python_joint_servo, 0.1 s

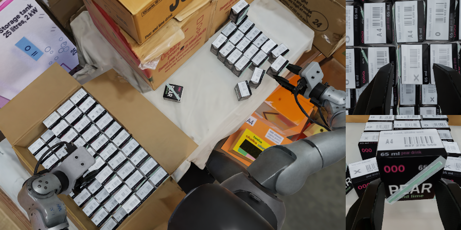R joints 40 -65 24 30 107 -58 53, 79 -436 95, 92 -9 -38, -9 -100 2, 40. L joints -99 60 -84 23 -38 13 -77, 321 112 146, -9 -47 -88, -99 16 1, 34. Camera 155 -19 854, 12 -15 -98, -78 -63 0
right.servo_j([0.704, -1.143, 0.423, 0.522, 1.875, -1.007, 0.920])
right.gripper.move(0.040)
left.servo_j([-1.733, 1.049, -1.475, 0.405, -0.665, 0.220, -1.346])
left.gripper.move(0.034)

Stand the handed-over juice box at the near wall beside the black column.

right.servo_j([0.872, -1.185, 0.320, 0.164, 1.556, -1.135, 0.527])
right.gripper.move(0.036)
left.servo_j([-1.788, 1.075, -1.453, 0.284, -0.705, 0.347, -1.299])
left.gripper.move(0.033)
